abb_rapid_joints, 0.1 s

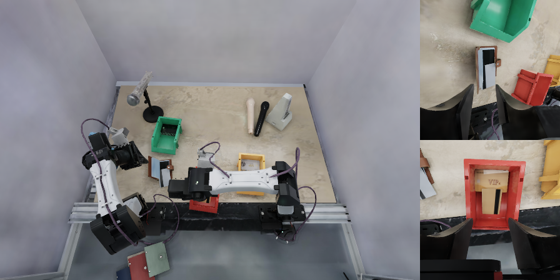R joints 86 106 95 -81 34 93, 80 35 143, 54 -6 -84, -9 -100 1, 64. L joints 28 55 44 -58 34 5, 191 305 129, 53 -35 -78, 12 -87 47, 34. Camera -161 20 962, 48 -1 -87, 0 -100 1
T_ROB_R: MoveAbsJ [85.8,106.2,95.4,-81.3,33.8,92.8], vmax, fine, tool0;
T_ROB_R: g_MoveTo 63.7;
T_ROB_L: MoveAbsJ [28.1,55.0,43.6,-57.6,33.8,5.4], vmax, fine, tool0;
T_ROB_L: g_MoveTo 33.9;

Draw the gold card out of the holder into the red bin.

T_ROB_R: MoveAbsJ [85.7,106.3,95.7,-81.9,34.1,93.0], vmax, fine, tool0;
T_ROB_R: g_MoveTo 63.3;
T_ROB_L: MoveAbsJ [28.1,55.0,43.6,-57.5,33.8,5.4], vmax, fine, tool0;
T_ROB_L: g_MoveTo 34.1;
